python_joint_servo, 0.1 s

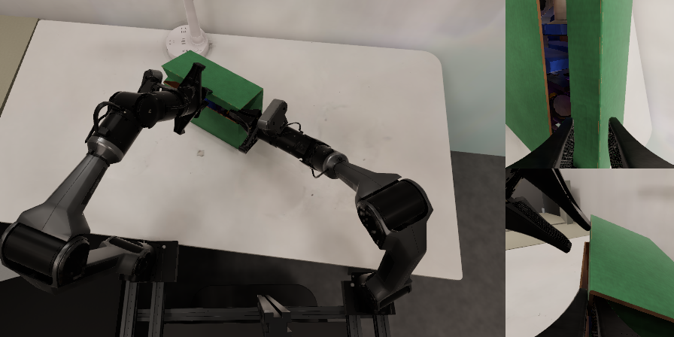R joints 27 111 -59 -40 -54 30, 364 88 198, 42 91 -4, 90 -42 -9, 2. L joints -15 81 -65 -16 41 -70, 379 165 234, 64 -30 -71, 64 -30 70, 23. Camera -23 2 878, 34 4 -94, 12 -99 0
right.servo_j([0.470, 1.931, -1.038, -0.696, -0.950, 0.531])
right.gripper.move(0.002)
left.servo_j([-0.264, 1.416, -1.133, -0.272, 0.716, -1.222])
left.gripper.move(0.023)

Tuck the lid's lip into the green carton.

right.gripper.move(0.000)
left.servo_j([-0.265, 1.444, -1.127, -0.281, 0.678, -1.212])
left.gripper.move(0.024)
